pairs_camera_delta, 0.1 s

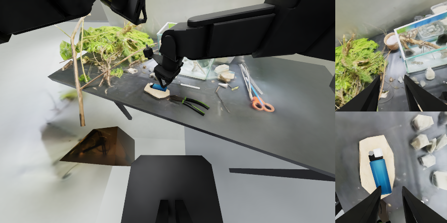R -9 -122 403, -19 42 89, 52 -73 45, 34. L -94 -316 307, 26 -35 90, 84 54 -4, 41. Base. Camera 326, 0 -51 -86

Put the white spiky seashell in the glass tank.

R: position x=+21 y=-10 z=+3 rotation rx=+1.0 ry=+1.2 rz=+4.4 grip=+1 | L: position x=-25 y=+14 z=+4 rotation rx=+1.6 ry=-0.1 rz=-5.5 grip=+7
